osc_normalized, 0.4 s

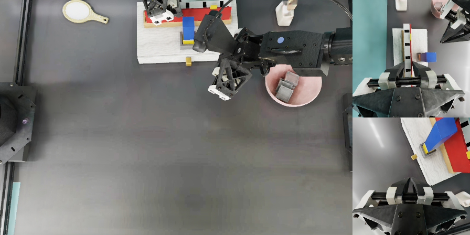R 128 -71 74, 17 39 -91, 92 -39 0, 0. L 273 22 102, -1 -47 -88, -100 -6 5, 22. Camera -164 -9 804, 23 4 -97, 3 -100 -4

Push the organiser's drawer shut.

[0.000, 0.000, 0.000, 0.000, 0.000, 0.000, 1.00, 0.018, 0.004, -0.001, -0.013, 0.026, -0.005, 0.74]
